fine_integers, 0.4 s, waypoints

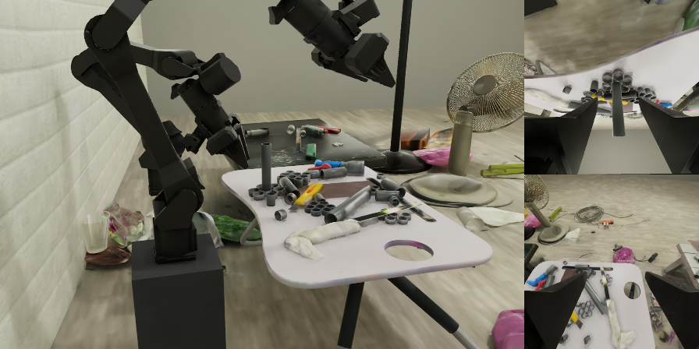R 350 -160 276, 77 1 -64, 2 -100 1, 85. L 173 73 85, 55 -14 -82, 25 97 0, 60. Camera -36 -915 371, 23 92 -30, 97 -25 -1
34989,-16000,27590,28412,356,13289,8537,17324,7320,8516,3221,25219,-987,6031

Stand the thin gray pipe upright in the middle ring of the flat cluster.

done
